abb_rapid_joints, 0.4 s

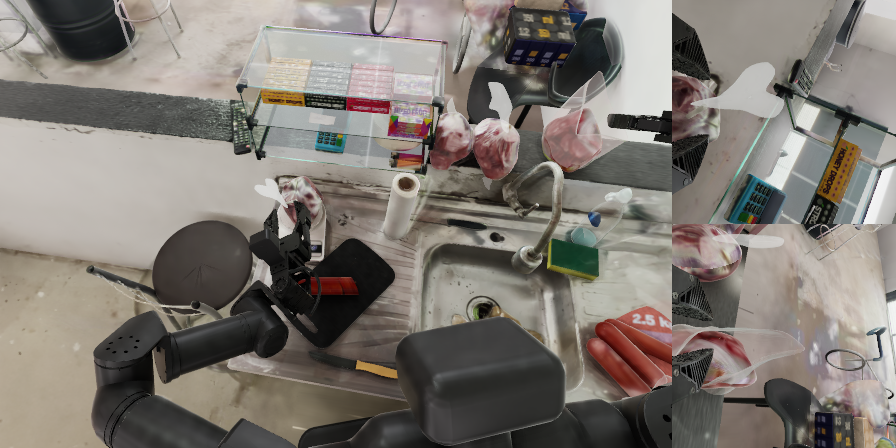R joints -92 -84 58 -81 -103 67 -6, 553 -526 364, 78 12 -61, 0 -98 -20, 28. L joints -72 56 -111 -117 82 -44 59, 575 193 160, 98 0 -21, 9 -92 39, 52. Camera 36 147 977, 50 -7 -86, -15 -99 0
T_ROB_R: MoveAbsJ [-92.3,-84.2,58.3,-81.1,-103.0,67.0,-5.8], vmax, fine, tool0;
T_ROB_R: g_MoveTo 28.0;
T_ROB_L: MoveAbsJ [-72.1,56.3,-111.0,-116.6,82.2,-44.3,59.0], vmax, fine, tool0;
T_ROB_L: g_MoveTo 51.8;

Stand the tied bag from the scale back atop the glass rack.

T_ROB_L: MoveAbsJ [-72.9,53.4,-109.5,-111.7,86.9,-43.4,56.0], vmax, fine, tool0;
T_ROB_L: g_MoveTo 40.4;
